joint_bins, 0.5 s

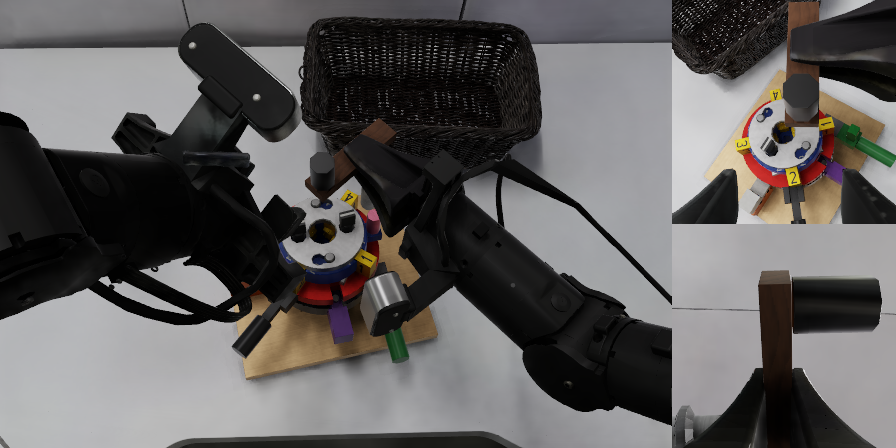R joints 49 81 -33 5 -46 -97, 287 -17 286, 72 69 6, -10 1 100, 10. L joints -59 72 -77 20 63 -12, 225 53 325, 53 -39 -76, -70 -71 -12, 43. Camera -9 9 698, 50 -1 -87, -1 -100 1

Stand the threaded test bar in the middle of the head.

134 138 131 131 114 114 0 128 128 128 128 128 128 112
